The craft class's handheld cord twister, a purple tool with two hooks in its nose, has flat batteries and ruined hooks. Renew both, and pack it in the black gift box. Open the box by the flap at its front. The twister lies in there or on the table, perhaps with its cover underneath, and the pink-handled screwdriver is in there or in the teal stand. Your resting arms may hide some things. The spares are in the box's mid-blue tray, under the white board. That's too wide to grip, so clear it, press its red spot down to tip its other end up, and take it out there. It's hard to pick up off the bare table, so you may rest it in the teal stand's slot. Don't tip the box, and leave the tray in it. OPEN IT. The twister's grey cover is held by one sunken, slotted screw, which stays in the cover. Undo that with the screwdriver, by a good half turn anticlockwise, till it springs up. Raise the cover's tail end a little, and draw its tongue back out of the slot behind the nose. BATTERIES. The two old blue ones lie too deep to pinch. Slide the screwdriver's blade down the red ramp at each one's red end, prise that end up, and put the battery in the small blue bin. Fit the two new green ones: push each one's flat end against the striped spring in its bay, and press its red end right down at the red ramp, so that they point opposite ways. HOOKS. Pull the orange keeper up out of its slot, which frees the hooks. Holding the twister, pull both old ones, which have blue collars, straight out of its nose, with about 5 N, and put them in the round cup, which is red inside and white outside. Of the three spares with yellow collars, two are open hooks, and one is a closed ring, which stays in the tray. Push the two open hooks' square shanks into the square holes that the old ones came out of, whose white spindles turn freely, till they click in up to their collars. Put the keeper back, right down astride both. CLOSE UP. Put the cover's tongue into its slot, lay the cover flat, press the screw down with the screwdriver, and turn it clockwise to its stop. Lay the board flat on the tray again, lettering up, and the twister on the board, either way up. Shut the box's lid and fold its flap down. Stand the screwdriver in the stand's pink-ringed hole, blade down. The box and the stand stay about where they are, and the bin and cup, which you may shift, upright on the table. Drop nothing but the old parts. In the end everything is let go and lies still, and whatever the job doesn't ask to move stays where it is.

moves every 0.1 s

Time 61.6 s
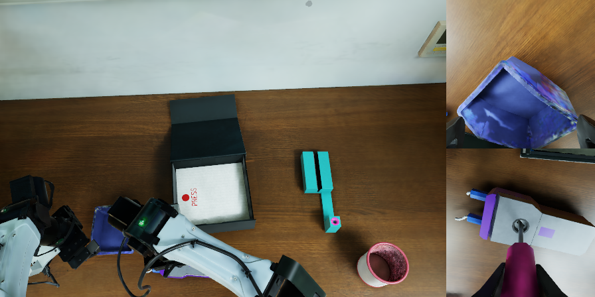C562 R471711293502600499596499529021 L421716304519597515431502573078

R500510498496420498490
R499510498496419499490
R499511498495419499490
R500511497495419498490
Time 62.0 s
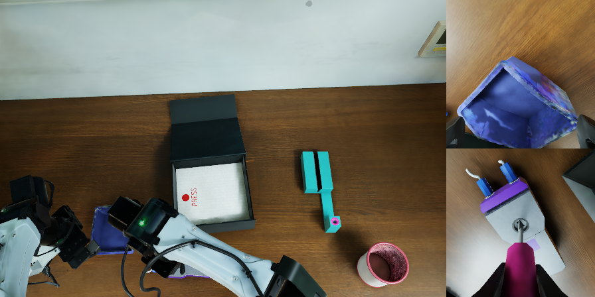C562 R471711292503600499548499588021 L421716304519597515431502573078

R500511498495419498490
R499511498495419498490
R498512498495419499490
R498512497494420499490
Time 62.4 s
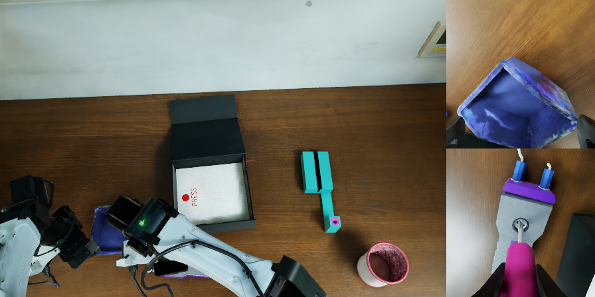C562 R472710291504600501472500596021 L421716304519597515431502573078

R499512497494420498490
R499513496494419498490
R499513496494441498490
R499513496494464498490
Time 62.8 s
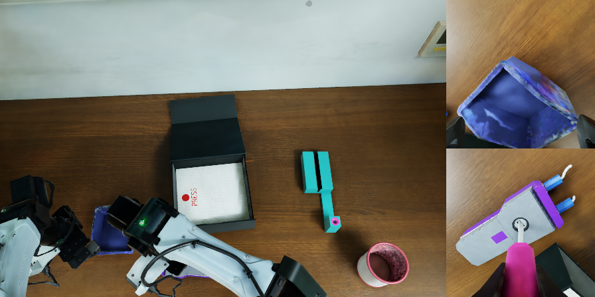C562 R473710292503600502418501558021 L421716305519597515431502573078

R499514496495482498490
R499514496495491498490
R499514495495495498490
R499514495495497498490
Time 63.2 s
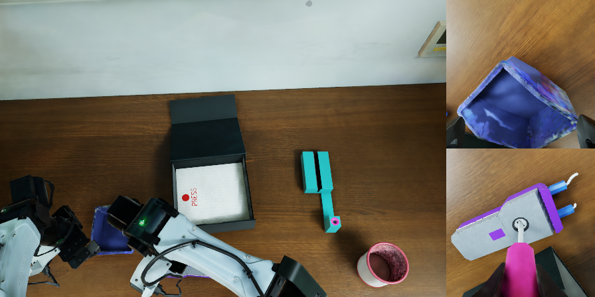C562 R473710292503600502413502549021 L421716305519597515431502573078

R499514495495498498490
R499514495495499498490
R499514495495499498490
R499514495495499498490
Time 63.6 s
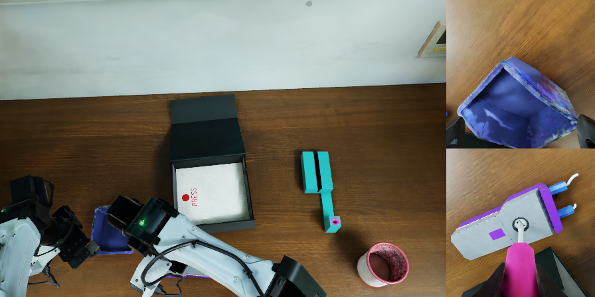C562 R473710292503600502412502548021 L421716305519597515431502573078

R499513496495499498490
R499513496495500498490
R499513496495500498490
R499513496496500498490
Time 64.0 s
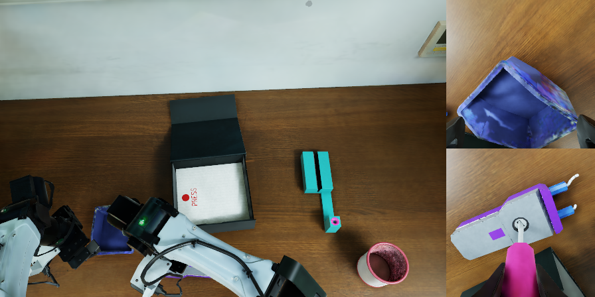C562 R473710292503600502412502547021 L421716305519597515431502573078

R499513496496500498490
R499506497497508500490 L509497498501515502488
R498499498498516502490 L517494496502529504488
R498496498498515502490 L523493495504541506494
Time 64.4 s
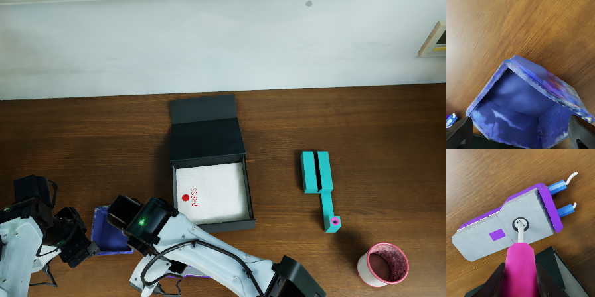C562 R473710292503600502414502552021 L424716304520597513442501582067

R498493498498512502490 L525492496506547508500
R498490498498508502490 L524491496507549508500
R497487498498505502490 L524491494507550509500
R496484500499504503490 L523492492507551509500
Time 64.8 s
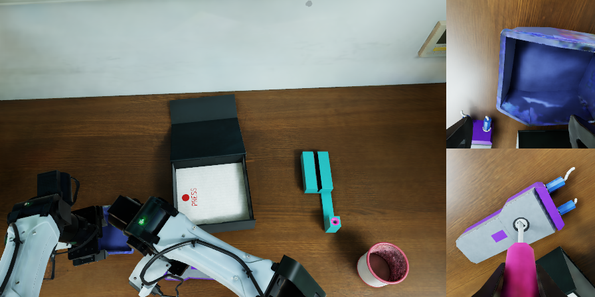C562 R474710290505600499417505556021 L433714303521598508487494599067

R494481503501504504490 L523493492507551509500
R496468505501504504490 L522494490506551508500
R498457507501505504490 L522495490506551508500
R513454521502511505490 L522496490506551508500
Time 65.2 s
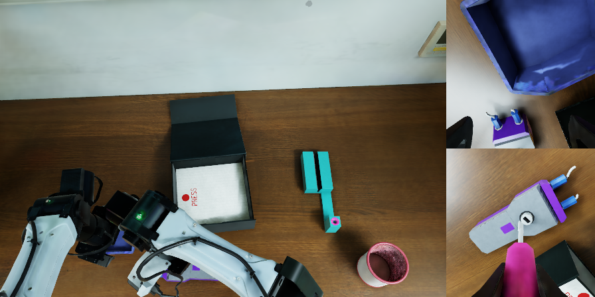C562 R475703290507600496418508557021 L441713301518598505537489592067

R526456536504516506490 L522495490506551507500
R540456545505520506490 L522496489506551507500
R543450547507521507490 L521495489506551507500
R544451545509522509490 L521495489506552507500
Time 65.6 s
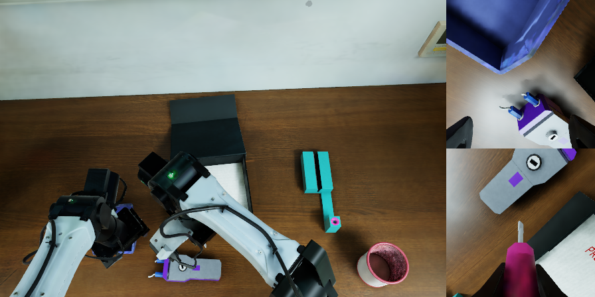C562 R489698303509599492431511572021 L448713299515599501578487562067

R546453544511523510490 L521495490506552507500
R550460544511523509490 L521495491506552506500
R552467543510522507490 L521494492506551506500
R553475541509522506490 L520493494506551505500
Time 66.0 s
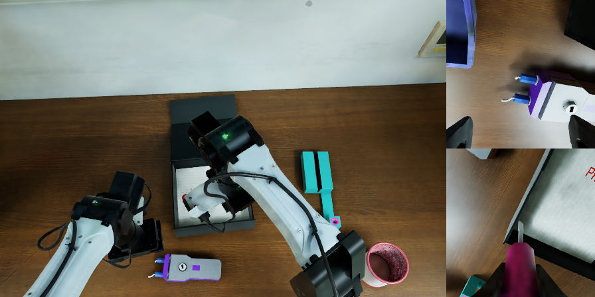C562 R506692318504600495450506586021 L456713295511599497598489515067

R553478541510521505490 L521492496506551505500
R552486540508520504490 L521491498507551504500
R550493539506518502490 L522492498506552504500
R544509537504516501490 L522493497505552504500
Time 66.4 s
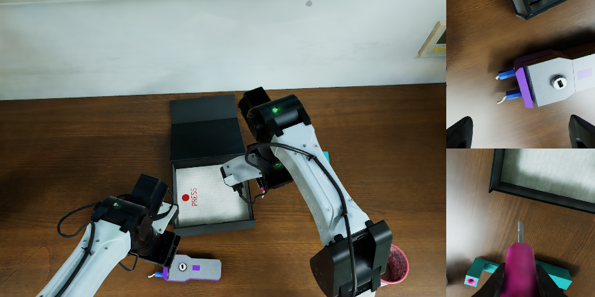C562 R524693330502600496470504595021 L463711294508600497593492465067

R539524538503514500490 L523494498505552504500
R524519526502509500490 L523496498505552504500
R512508512501505500490 L523496497504552504500
R502495506503502500490 L523499497503552504500
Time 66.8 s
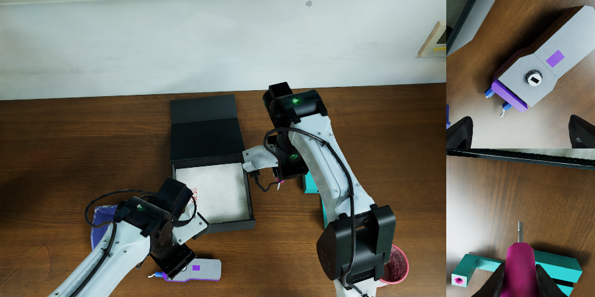C562 R532701337502600494480506598021 L471711293504600498564495423067

R499491505505501501490 L523502497503552504500
R499491505505501501490 L523509496503552504500
R499491505504501501490 L523514496503552504500
R499490503504501501490 L519518498503544503500
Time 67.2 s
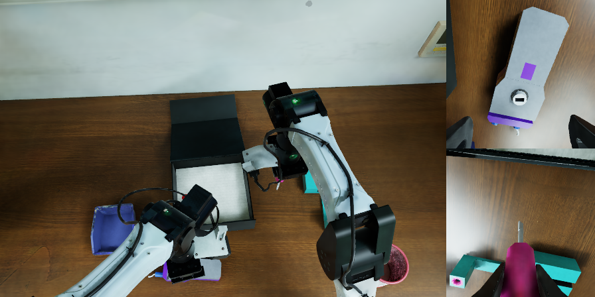C562 R532701338502600495479505598021 L478714292501600498519498402067

R499490503504500501490 L514521498502535503500
R499490503504500501490 L506523497501523503500
R500490502503500500490 L499526494500514503500
R500490502 L496520492499508503500
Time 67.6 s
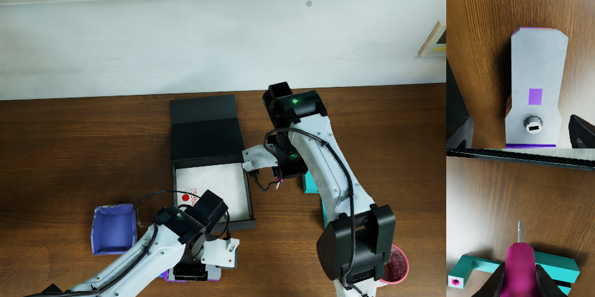C562 R532701338502600496479505598021 L481720294501600501497501400067

R500490502503500500490 L496512492498505503500
R500491502 L497507493499503503500
R500493501 L498506494499502502500
R500496501 L498506494499502502500
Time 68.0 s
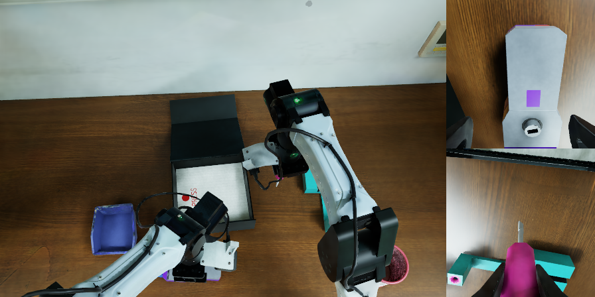C562 R532699339501600498479502598021 L481721293500600501496501400067

L498506494499502502500
L498504495
L498503497
R500502500 L499501499
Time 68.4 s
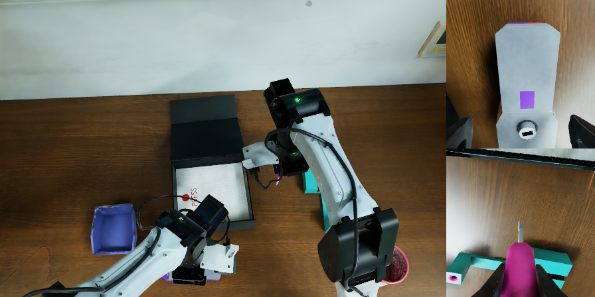C562 R532698339501600499479501598021 L481722292498600500494500400067

hold
R499502500
R499502499
R500502499
R500502499
R500502500
R500502500
R500502500 L503500499
R500502500 L506500497
R500502500 L508500497
R500502500 L509499498
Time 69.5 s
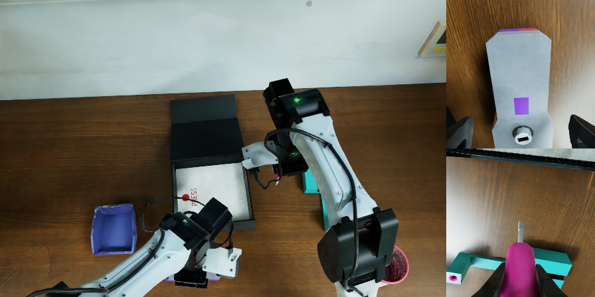C562 R532698339501600499479501598021 L482723291498600500492499400067

R500502500 L509499499500497500500
R501502500 L508498500501496499500
L506496502501496499500
L504495504501496499500
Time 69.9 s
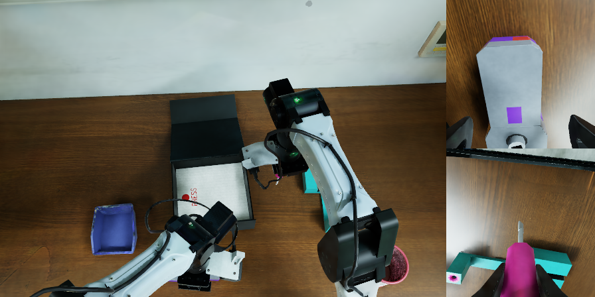C562 R532698339501600499479501598021 L483723289497600499492498400067

L504495505501497499500
L504495505501497499500
L504495505502497499500
L504494505502498498500
